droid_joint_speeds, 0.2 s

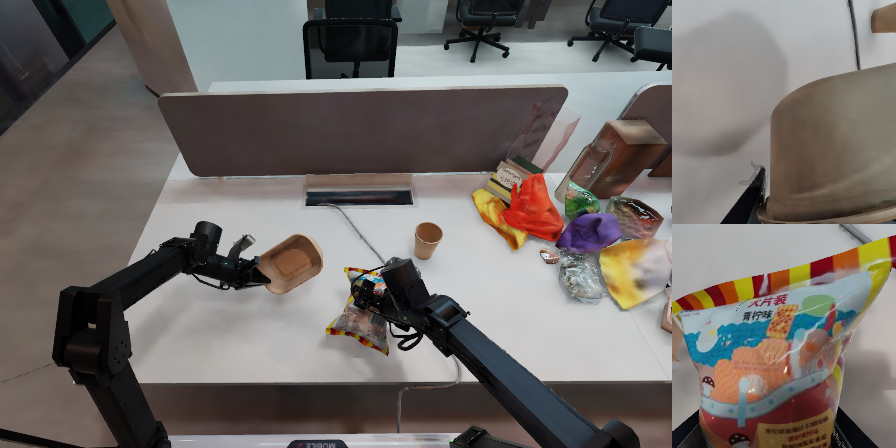R joints 31 70 53 -35 -2 52, 290 -134 149, 48 33 -81, -24 -84 -48, 64. L joints -7 108 77 -41 44 -12, 385 136 88, 10 -72 -69, -6 -70 71, 7. Camera -56 -69 853, 64 2 -77, 0 -100 -3

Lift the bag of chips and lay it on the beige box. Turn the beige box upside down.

[0.02, 0.00, 0.01, 0.00, 0.02, 0.02, 0.32, 0.05, 0.08, -0.27, 1.04, 0.33, 0.74, 0.96]
